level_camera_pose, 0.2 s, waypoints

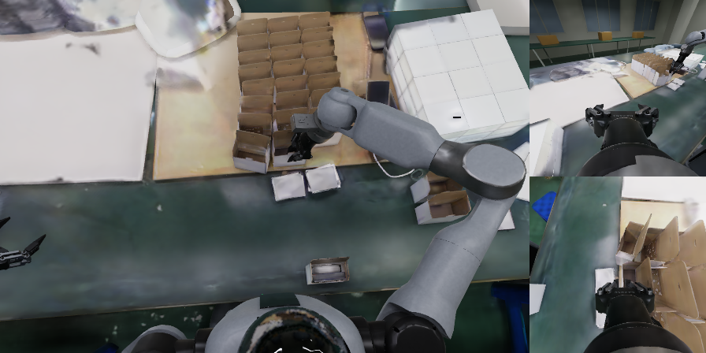R 73 1094 405, -35 94 -6, -11 2 99, 19. L -575 921 165, 34 56 76, 91 0 -41, 102. Camera 1178, 0 95 30, 100 0 0
R518774351465594494489502599019 L356730291534556576591500459102

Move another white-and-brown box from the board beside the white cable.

R519774352466594495489501599000
